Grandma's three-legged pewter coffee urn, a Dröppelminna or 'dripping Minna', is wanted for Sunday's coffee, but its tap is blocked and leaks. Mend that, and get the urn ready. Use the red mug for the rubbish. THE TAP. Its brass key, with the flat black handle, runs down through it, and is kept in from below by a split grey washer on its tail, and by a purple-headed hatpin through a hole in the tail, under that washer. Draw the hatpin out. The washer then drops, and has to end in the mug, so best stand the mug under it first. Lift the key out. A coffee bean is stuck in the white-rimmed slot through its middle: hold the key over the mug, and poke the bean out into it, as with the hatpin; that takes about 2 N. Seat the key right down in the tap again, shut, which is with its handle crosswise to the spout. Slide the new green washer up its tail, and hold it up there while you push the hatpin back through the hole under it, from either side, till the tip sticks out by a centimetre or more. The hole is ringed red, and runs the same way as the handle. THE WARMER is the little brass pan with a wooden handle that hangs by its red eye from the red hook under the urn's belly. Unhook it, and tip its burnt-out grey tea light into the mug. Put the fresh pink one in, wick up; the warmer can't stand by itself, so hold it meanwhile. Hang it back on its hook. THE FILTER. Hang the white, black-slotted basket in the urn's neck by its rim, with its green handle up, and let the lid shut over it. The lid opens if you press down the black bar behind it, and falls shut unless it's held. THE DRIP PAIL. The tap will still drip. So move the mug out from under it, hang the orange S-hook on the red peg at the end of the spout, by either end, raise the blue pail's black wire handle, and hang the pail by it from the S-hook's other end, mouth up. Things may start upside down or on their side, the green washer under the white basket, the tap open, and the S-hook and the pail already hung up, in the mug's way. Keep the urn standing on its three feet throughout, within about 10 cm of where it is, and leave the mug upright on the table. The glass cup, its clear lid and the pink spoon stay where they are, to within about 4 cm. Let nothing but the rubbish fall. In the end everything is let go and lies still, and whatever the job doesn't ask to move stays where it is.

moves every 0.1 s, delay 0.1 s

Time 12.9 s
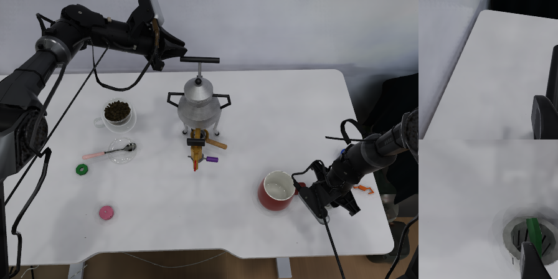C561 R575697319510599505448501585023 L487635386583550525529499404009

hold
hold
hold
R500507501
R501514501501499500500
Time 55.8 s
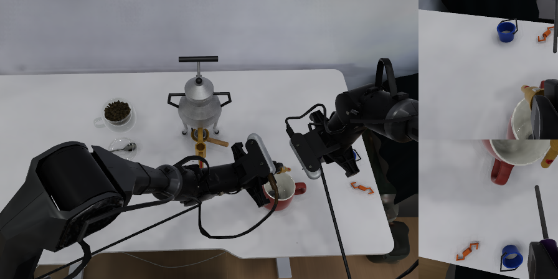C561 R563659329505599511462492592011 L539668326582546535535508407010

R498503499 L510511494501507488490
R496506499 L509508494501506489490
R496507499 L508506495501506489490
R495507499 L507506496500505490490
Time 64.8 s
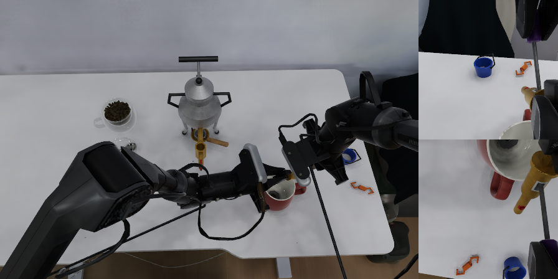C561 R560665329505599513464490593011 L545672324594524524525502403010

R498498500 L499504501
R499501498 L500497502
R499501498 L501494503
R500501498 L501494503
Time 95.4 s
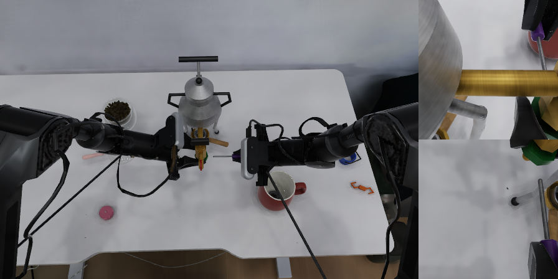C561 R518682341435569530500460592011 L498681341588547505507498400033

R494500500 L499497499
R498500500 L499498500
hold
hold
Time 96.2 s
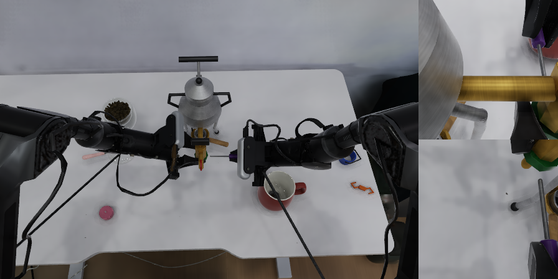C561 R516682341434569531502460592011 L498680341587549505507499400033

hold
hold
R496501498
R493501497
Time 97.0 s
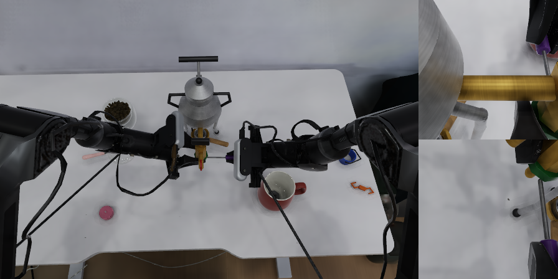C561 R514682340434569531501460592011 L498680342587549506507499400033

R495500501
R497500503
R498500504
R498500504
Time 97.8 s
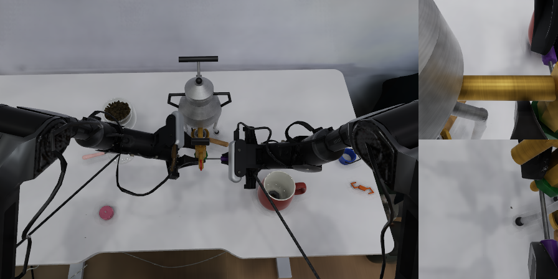C561 R511682340434568530500460592011 L498680342587549506507499400033

R501501503
R501501503
R501500503
R501500502
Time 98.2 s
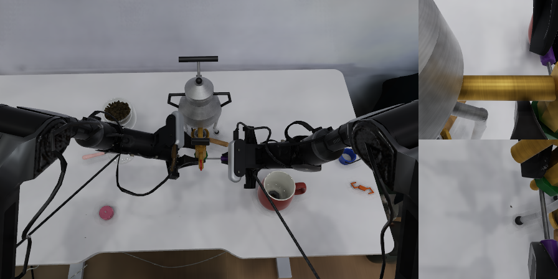C561 R511682340434569530500460592011 L498680342587549506507499400033

R500499502
hold
hold
hold
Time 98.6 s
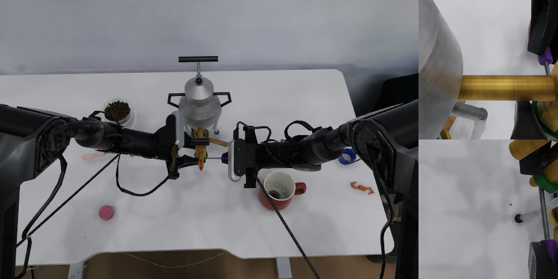C561 R511682340435569531501460592011 L498680341587549505507499400033

hold
R501499500
R503500500
R501498501500501501490
R498497501
R498498501
R499498501
R499497501
R499497501
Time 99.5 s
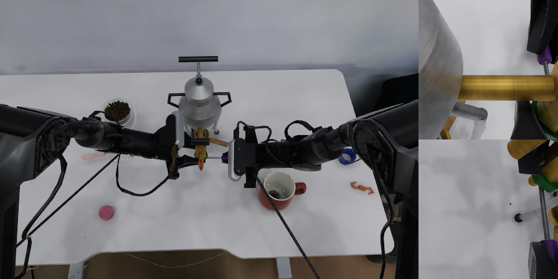C561 R511682340435569531502461592011 L498680341587549505507499400033

R499498501
R499498501
R499498501
R499498501
R499498501
R499498501
hold
R500500498
R500500498
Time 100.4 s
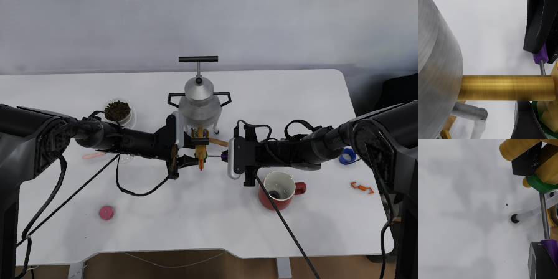C561 R511682341435569532502460592011 L498680341587549505507499400033

R502500498
R504500499
R502500498
R499500496499499499490
R499500496
R500500497
R500500498
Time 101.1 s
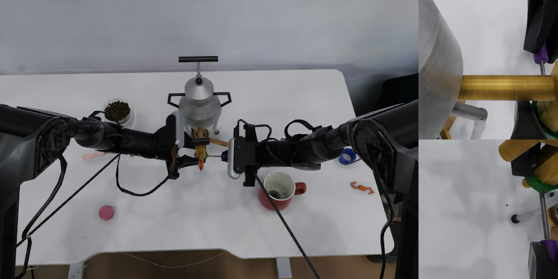C561 R511682341435569532503461592011 L498680341587549505507499400033

R500500498
R501500498
R501500498
R500500498
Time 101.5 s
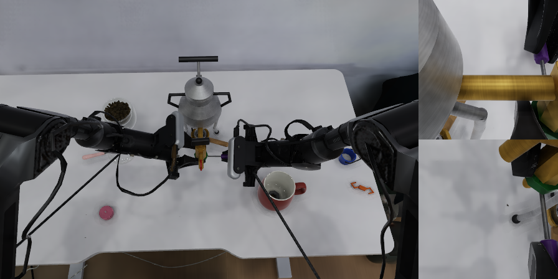C561 R511682341435569531503461592011 L498680341587549505507499400033

hold
hold
hold
hold
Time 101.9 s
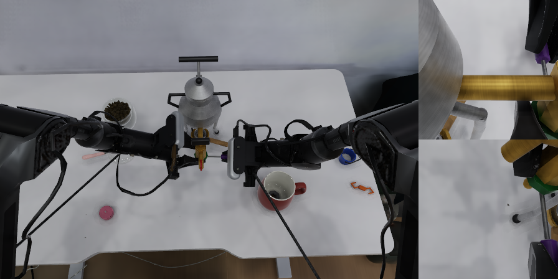C561 R511681341435570531502461592011 L498680341587549505507499400033

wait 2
R499500499
R498500499
R496500499
R494500500
R491500500
R489500501
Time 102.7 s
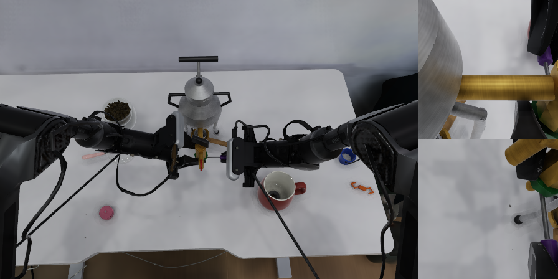C561 R510682340435570531502461592011 L498680341587549505507499400033

R487500502500499501490
R485500502500498501490
R484499502500497502490
R484500501500496502490
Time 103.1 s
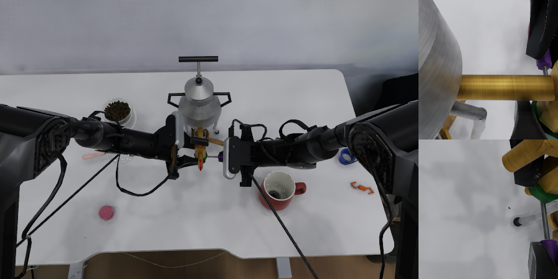C561 R508681341436571531502461592011 L497680341587549505507499400033

R486500502500496502490
R487500502500496502490
R490500501500497501490
R493500501
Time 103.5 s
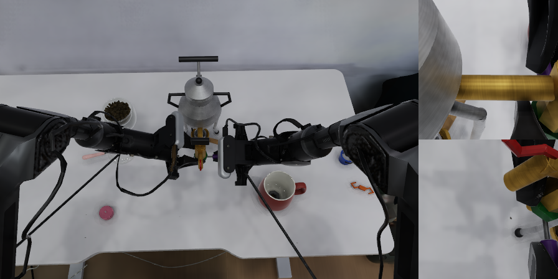C561 R505681341435570528499462592011 L497680341587549505507499400033

R494500501
R495500501
R495500501
R496500501
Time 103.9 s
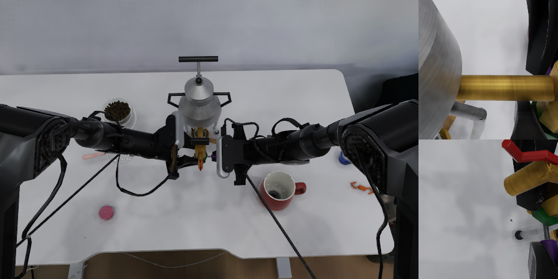C561 R505681341435571528498462592011 L497680341587549505507499400033

R497500500
hold
hold
hold
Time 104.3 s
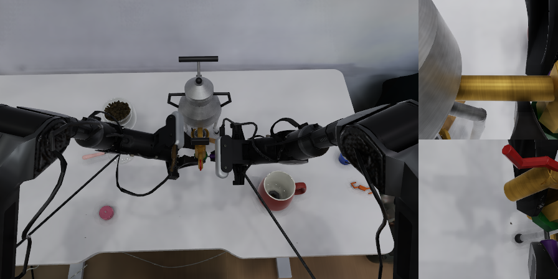C561 R504681341434570528498462592011 L497680341587549505507499400033

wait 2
R500500500500500500517 L500500500500500500514
R501500500500500500517 L499500500500500500506
R501500500500500500512
R503502501
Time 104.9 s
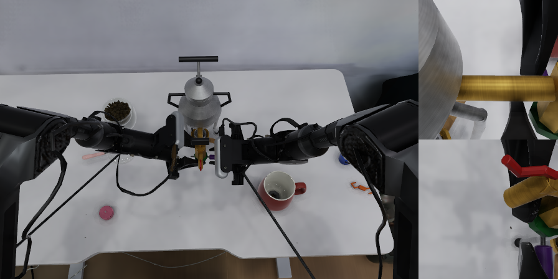C561 R503681341433569527498461592026 L498680341587549505507499400040

R510495498 L487500499
R517489495 L474501499
R521483492 L464501498
R524480491 L460499497
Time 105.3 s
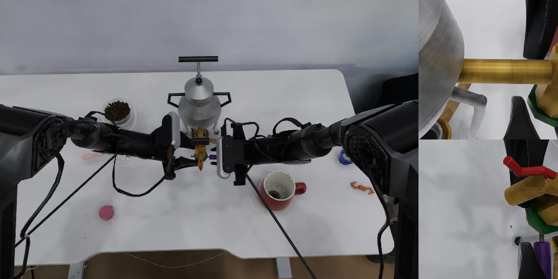C561 R505679340433569527497461592026 L494681341587549506508498400039

R521488495496504501500 L460503491501498500500
R519496499492507504500 L461508486500496500500
R517503502489509505500 L461512483500494500500
R513503501492507504500 L473508488500495500500
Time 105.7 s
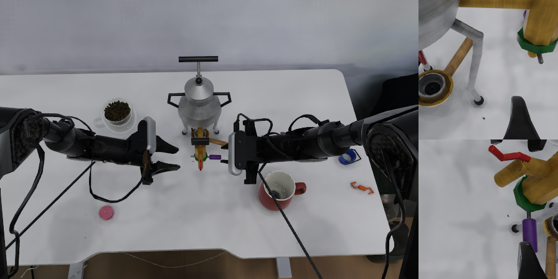C561 R510675339432569527502465594026 L480683339586550509511497401039

R511506502491507504500 L473508489500494500506
R511509503490507505500 L469509488500492500506
R513511504488509506500 L464511484500491500500
R510507504491506504500 L473508488500494500500
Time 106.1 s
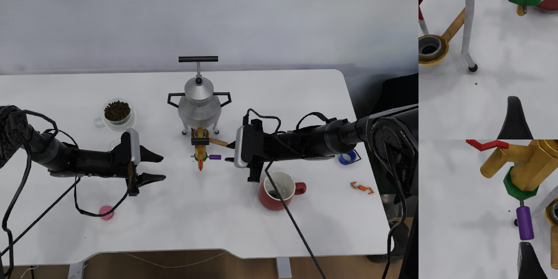C561 R513676340431567526511475596026 L471686334585551515519497402044

R509507505491507504500 L473509487500494500500
R508508507491507505500 L470512484499493499500
R509510508489509506500 L465514480498491500500
R507508506491507505500 L474511484498493500500
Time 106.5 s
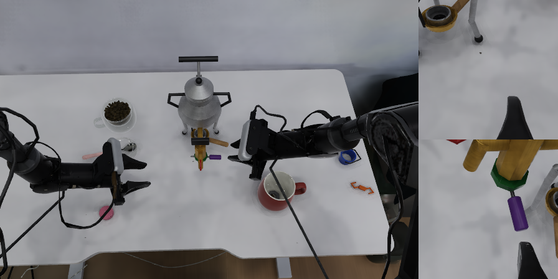C561 R516678342429566525520485597026 L460689331583552522528497404044

R506508505491507505500 L474511484499493500507
R506509506491507505500 L471512482499492500507
R507510508489508506500 L466514478499491500500
R506508506492506504500 L475510483499493500500
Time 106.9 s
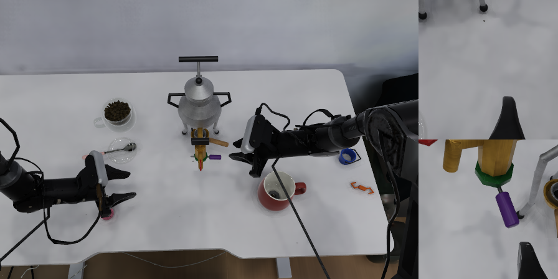C561 R517680345427564524528496596026 L450693326579554529537496407050

R505507505491507505500 L476511482500493500500
R504508506490507505500 L473512480499492500500
R504510507489509506500 L468515477499490501500
R504508505491507505500 L476511482499493500500
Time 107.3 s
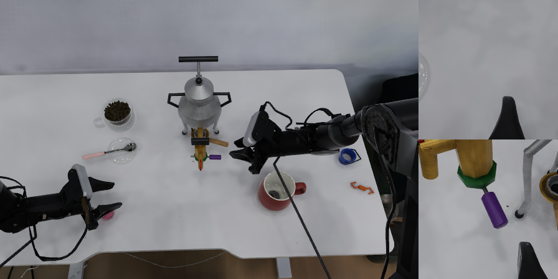C561 R517682347425562523535508593026 L441698321576555536546496411050

R504508505491507505500 L478514481499493501500
R504508507490508506500 L477519478499492501500
R504509508489508506500 L475522475498491501500
R504507506492507504500 L481518479498493501500
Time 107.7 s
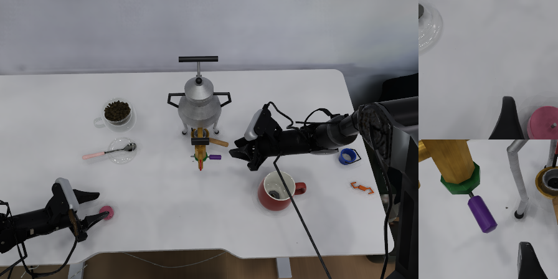C561 R517684348423560523541519589026 L431702316571555544555496417050

R504509507489508506500 L491510486498497501500
R503512510486510508500 L499504491
R504513512483513510500 L503501493
R504514512482513510500 L504501493
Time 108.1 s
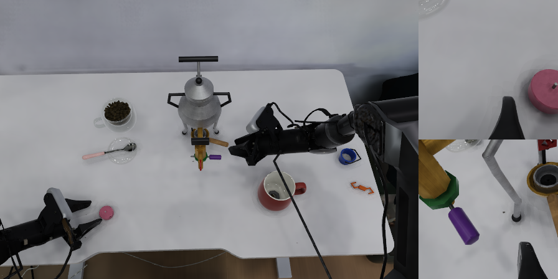C561 R517687351421557523548534581026 L427706313567557547559497420050

R504510508488509507500 L504501493
R504508507489509507500 L503501494
R504508507489508506500 L502501496
R505508508489509507500 L501500498
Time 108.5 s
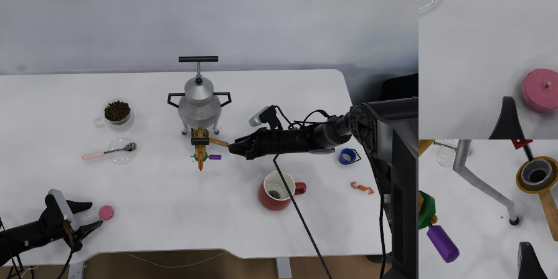C561 R518690354419553523552549570026 L428706312568557546559496419050

R505506507492507505500
R505506506493506504500
R505506507492507505500
R505507508490508506500
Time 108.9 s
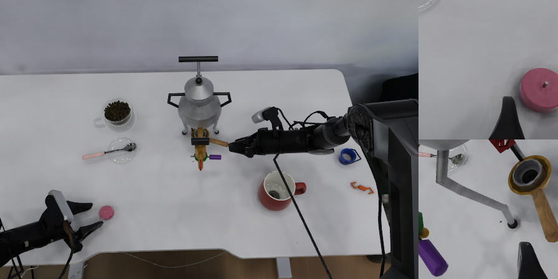C561 R518692355417551523553559561026 L428706312568557546559495419050

R506506508491508505500
R505504506494506503500
R504503504497504502500
R504502503499503501500
